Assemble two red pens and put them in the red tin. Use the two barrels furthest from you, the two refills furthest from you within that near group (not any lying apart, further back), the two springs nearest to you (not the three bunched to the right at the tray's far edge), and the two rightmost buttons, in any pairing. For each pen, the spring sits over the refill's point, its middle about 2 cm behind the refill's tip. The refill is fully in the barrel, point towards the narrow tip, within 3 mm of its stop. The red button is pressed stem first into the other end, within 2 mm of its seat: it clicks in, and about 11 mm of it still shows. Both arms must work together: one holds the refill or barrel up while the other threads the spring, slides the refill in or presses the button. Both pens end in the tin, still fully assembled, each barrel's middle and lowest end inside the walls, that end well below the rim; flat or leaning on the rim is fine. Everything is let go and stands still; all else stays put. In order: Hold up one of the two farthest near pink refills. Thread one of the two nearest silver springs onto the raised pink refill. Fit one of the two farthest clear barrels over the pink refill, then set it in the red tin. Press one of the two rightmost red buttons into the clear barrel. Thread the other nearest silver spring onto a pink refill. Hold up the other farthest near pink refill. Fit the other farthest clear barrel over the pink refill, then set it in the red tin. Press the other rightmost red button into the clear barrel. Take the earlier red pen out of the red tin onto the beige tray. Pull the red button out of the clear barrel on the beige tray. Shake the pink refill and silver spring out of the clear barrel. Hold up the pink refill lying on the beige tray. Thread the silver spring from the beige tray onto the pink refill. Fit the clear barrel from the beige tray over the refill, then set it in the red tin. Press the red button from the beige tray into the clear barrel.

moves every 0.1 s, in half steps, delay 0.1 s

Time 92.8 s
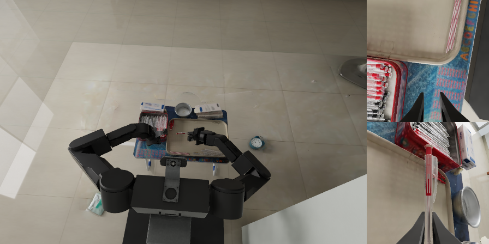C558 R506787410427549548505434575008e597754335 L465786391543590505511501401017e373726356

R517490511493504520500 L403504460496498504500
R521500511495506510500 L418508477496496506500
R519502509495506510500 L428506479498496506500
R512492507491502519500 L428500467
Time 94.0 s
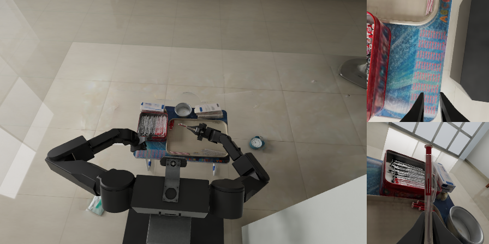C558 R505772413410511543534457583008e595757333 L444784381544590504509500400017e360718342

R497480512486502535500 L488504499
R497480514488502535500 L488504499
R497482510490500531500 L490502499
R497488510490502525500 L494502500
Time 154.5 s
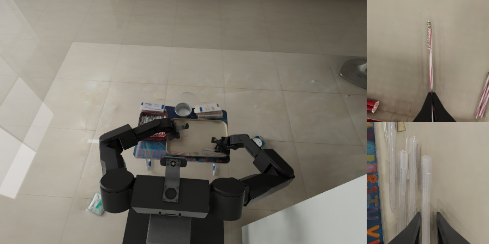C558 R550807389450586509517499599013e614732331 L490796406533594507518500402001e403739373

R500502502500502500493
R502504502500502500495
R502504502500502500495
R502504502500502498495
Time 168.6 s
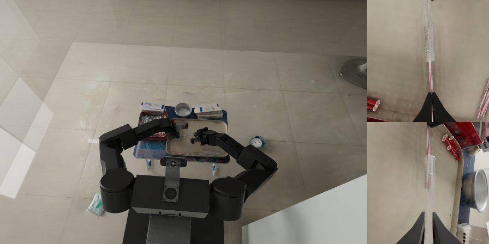C558 R515797413441563551485429569008e601742343 L490796407533594507519500402001e403739373

R469498482
R467498480
R471494484498496506500
R477496483498496506500
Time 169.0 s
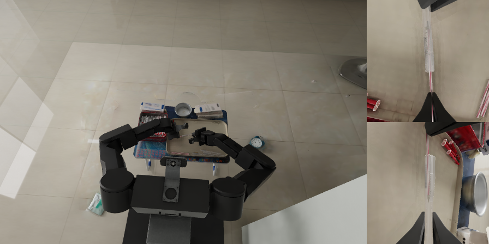C558 R513797413441563551485429569008e599743343 L490796407533594507519500402001e403739373

R483496485
R483496485
R483496485
R483496485
R485498487
R491500491
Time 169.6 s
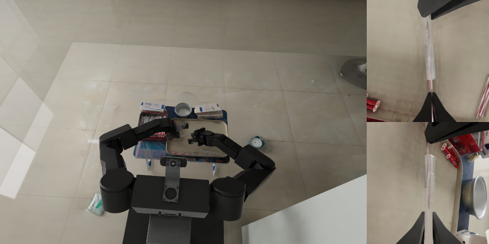C558 R512796412440562551485429569008e599743343 L490796406533594507518501402001e403739373

R493500492
R494500494
R494500494
R494500496
R494500496
R496500496
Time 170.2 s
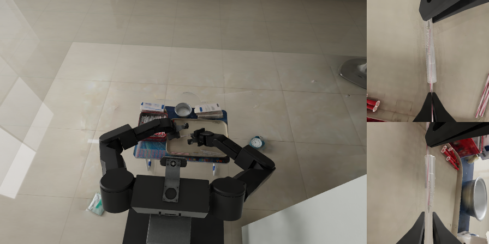C558 R511796411439562550486429569008e599743343 L490796406533594507518501402001e403739373

hold
R504502502
R504502502
R504502502
R504502502
R504502502
R504502502
R504502502500500498507 L500500500500500500516
R504502502 L500500500500500500516
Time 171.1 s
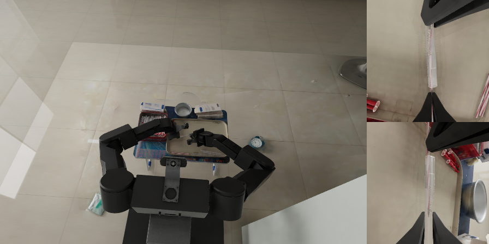C558 R510796411439561550486429569008e599744343 L490796406533594507518501402006e403739373

R504500502 L500500500500500500510
R504500504
R504500504
R504500504
R529498508 L490474505
R551496511500502502500 L483450509500498500500
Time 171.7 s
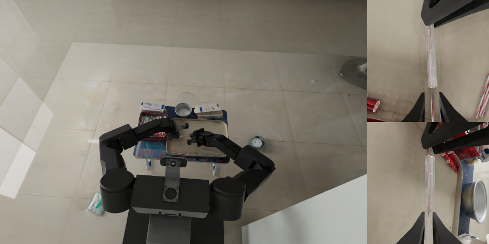C558 R510796410437561549486429569008e600743342 L490795406533594505518499402015e403738373

R571490515497504514500 L483452521502480498500
R586482520494506526500 L482466531504464498500
R586482524492508529500 L484488525502462498500
R581488517492508529500 L487500519502462498500
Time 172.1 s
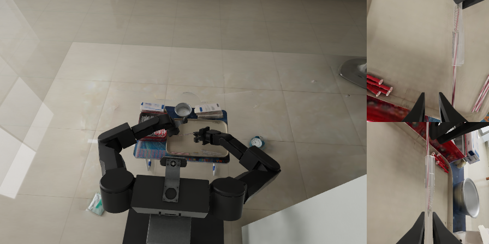C558 R519789412425549545498430571008e605740339 L489789411532594513538500408015e402738372

R575492511490508531500 L489506519500462500500
R577492511488508531500 L495502518500464498500
R579490515490508529500 L499500522500464498500e512506503
R581488517490508529500 L503500520500464498500e518504505
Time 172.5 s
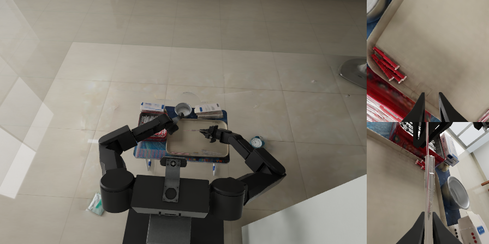C558 R527783414414529543516436575008e608738334 L485790417525594522565500424015e403741371

R579490515488508529500 L501502520500466500500
R579492513488508529500 L502500524502466498500
R577488513490508531500 L502502524500464498500
R579490513490508531500 L494508524498460500500
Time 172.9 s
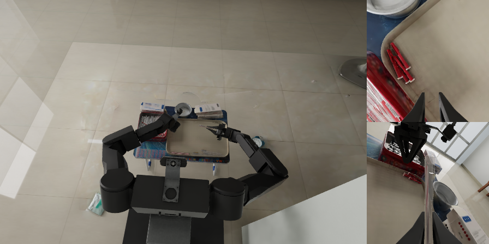C558 R537777415409508541531447579008e610737333 L485790422519594529582501443015e408743372

R559502510491508515500 L494510526500460500500
R539516507494508498500 L496510526500462498500e531500512
R520510501 L495514522498462498500e531496512
R518508501 L491514523498464502500
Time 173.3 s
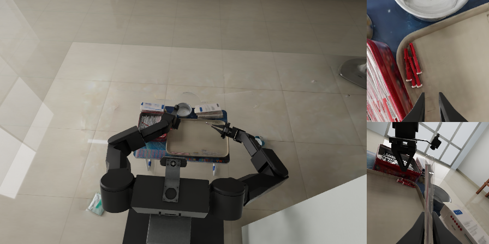C558 R542776417409503542536452580008e610737332 L483792426511594532595499470015e414745373

R518508501 L498514526500470502500
R518508501 L500520524502478502500
R516506499 L495516518502486502500
R512504499 L493518509498492500500
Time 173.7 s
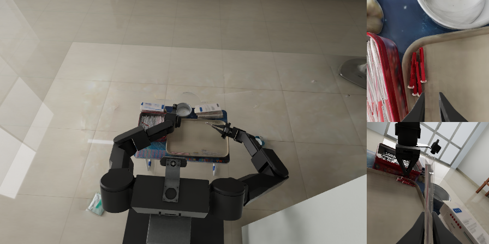C558 R544777417410504543536452580008e610737332 L483795430504594534599501485015e419746374

R506504498 L494520504
L496524498
L498524496e500504498
L500520498e500502500
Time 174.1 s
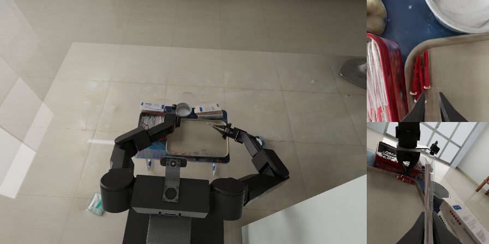C558 R544777416410504543536453580008e611737332 L483798431505594534599500487015e420747374

L498518500
L498518500
L500514496
L500512494
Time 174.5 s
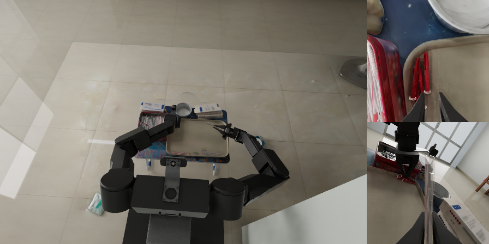C558 R544777416410504544537453580008e611737332 L482800432504594535599501488015e420747374

L500508494
L500508496
L500506496
L500508496
L500506496
L502504496
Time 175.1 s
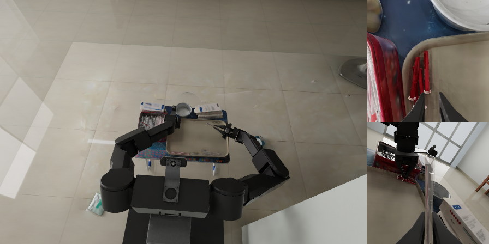C558 R544777416410504544537453580008e611737332 L482801431504594534599501488015e420747374

hold
hold
hold
hold
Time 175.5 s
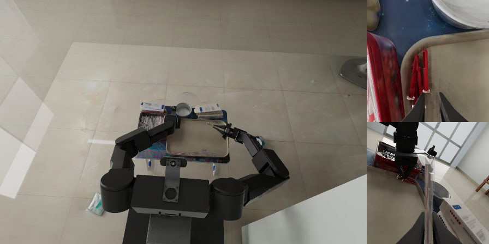C558 R544777416410504544537453580008e611737332 L483801431504594534599501488015e420748374

hold
L500506500
L500512498
L500516496
L500514496
L500506500
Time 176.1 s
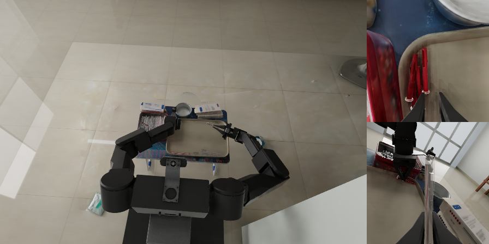C558 R544777416410504544537453580008e611737332 L483804430504594534599501488015e421749373

hold
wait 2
L498506502
L498512502
L498512500
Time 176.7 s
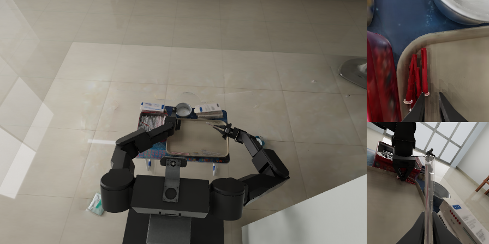C558 R544777416410504544537453580008e611737332 L483805431504594534599501487015e421749373

L498510498
L498510496
L496510496
L496510496
L496510494
L496510494
L496510496
L496508496
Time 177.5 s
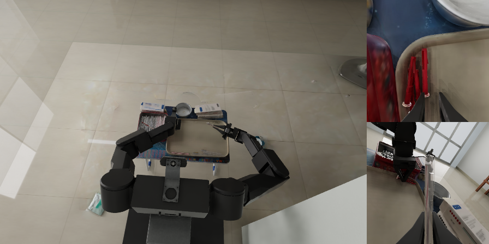C558 R544777416410504544537453580008e611737332 L483805431504594535599500488015e421749373

L496508496
L496508496
L496508496
L496508496
L496508496
L502508496
L508506495
L512506495
L516504495
L518504495
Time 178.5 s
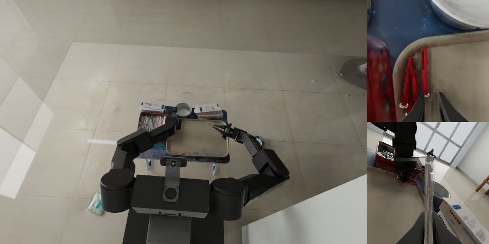C558 R544777416410504544537453580008e611737332 L484805432504594535599500489016e423749373

L520504495
L518502495
L518502495
L512496495
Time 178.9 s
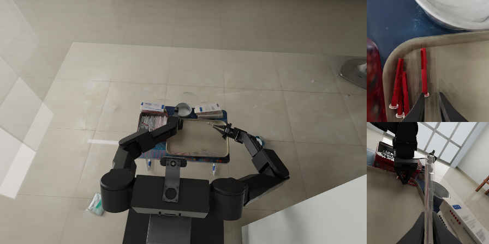C558 R544777416410504544537453580008e611737332 L487805431505594534599499489016e425750373

L508490497
L504486498
L504480502
L496478504504504502500
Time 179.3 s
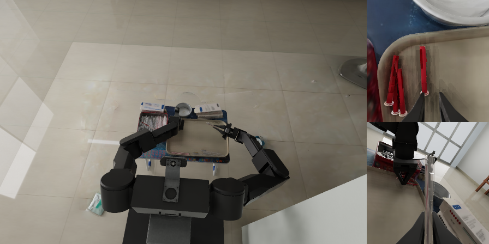C558 R544777416410504544537453580008e611737332 L488805430504595532599500489016e426749373

L489476509506504502500
L487474511506504500500
L477476514506502500500
L477476516506500502500
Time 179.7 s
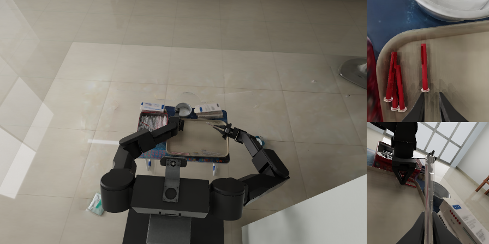C558 R544777416410504544537453580008e611737332 L487804429504595532599500487016e425749373

L489482513
L497488512506502500500
L497488512
L497488508
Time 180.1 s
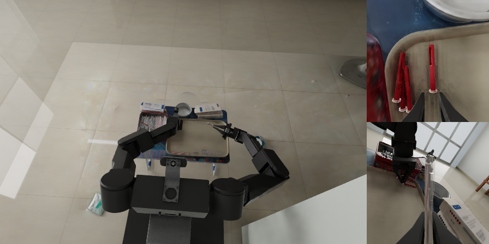C558 R544777416410504544537453580008e611737332 L486804430504594533599500487016e423749373

L496488506
L497488508
L497488508
L497488508
L497488508
L495488508
L494490506
L496492504
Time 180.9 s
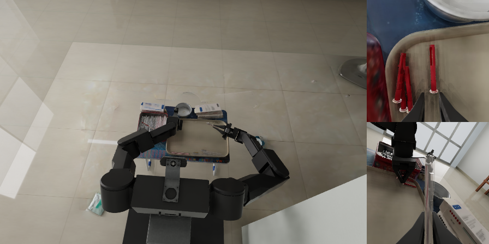C558 R544777416410504544537453580008e611737332 L485804430504594533599500487016e423749373

L500492504
L502494504
L500494504
hold
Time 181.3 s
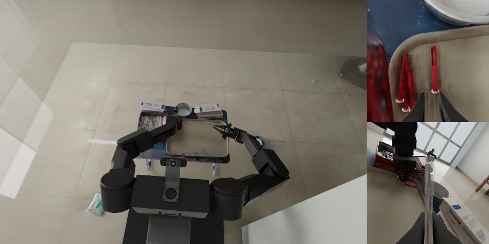C558 R544777416410504544537453580008e611737332 L485803430504594534599500487016e423749373

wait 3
L504504500
L510508501
L510514499
L506520498
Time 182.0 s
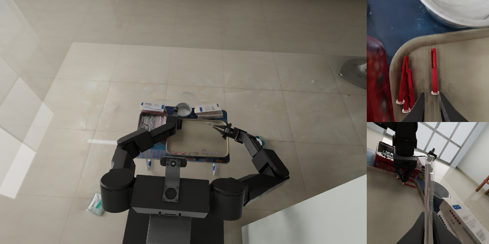C558 R544777416410504544537453580008e611737332 L485804431504594535599501487016e423749374

L508518495
L512518493
L511518491
L511520489
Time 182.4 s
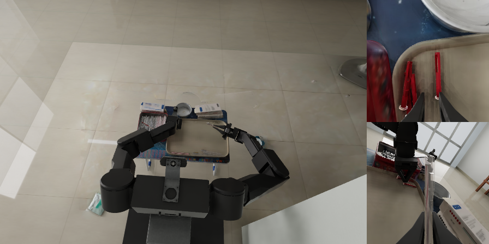C558 R544777416410504544537453580008e611737332 L485804432504593536599501487016e423749374

L509524487
L511524485
L509524485
L509522485494500500495
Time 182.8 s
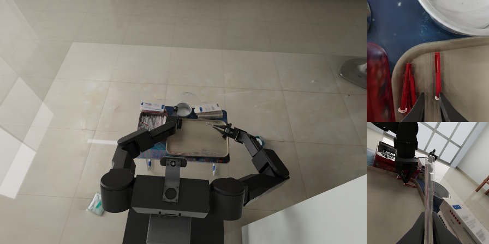C558 R544777416410504544537453580008e611737332 L485804433504593536599501487016e423749373

L509522483494500500495
L509522485496500500493
L507522486496498500495
L503522486494498500495
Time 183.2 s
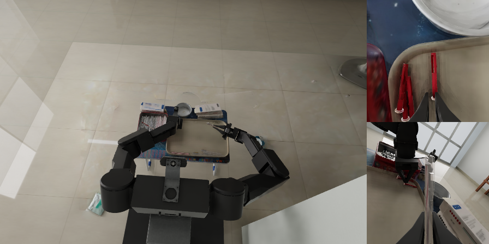C558 R544777416410504544537453580008e611737332 L486804433505593537599500487001e424749373

L497520488
L497520488
L495520488
L495520488
L495520488
L495520488
L495520488
L495520488
L495520488
L495520488
L495520488
L495520488
L495520488
L495520488
L495520488
L495520488
L495520488
L497510490
L497500492
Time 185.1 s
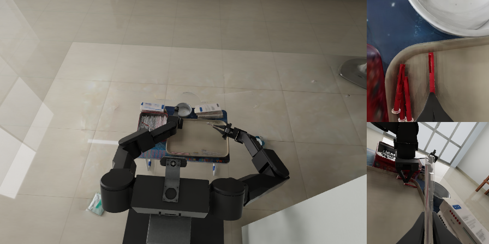C558 R544777416410504544537453580008e611737332 L486804433505593536599500487000e424749373

L500490494
L500480500
L502480504
L504482506
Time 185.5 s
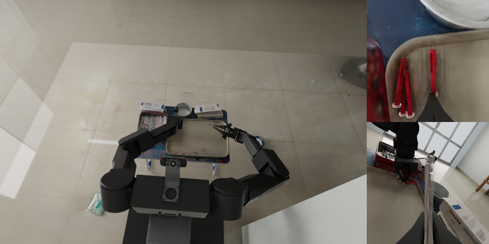C558 R544777416410504544537453580008e611737332 L486805431504594533599500488000e424749374

L505482508
L505482508
L505482508
L505482508
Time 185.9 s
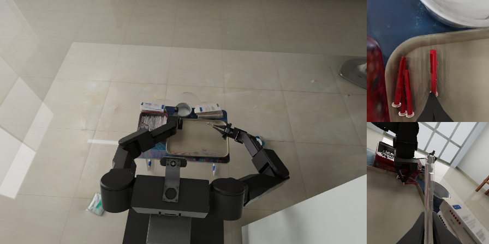C558 R544777416410504544537453580008e611737332 L486804431504594533599500488000e424749374

L505482508
L502488506
L500494504
hold
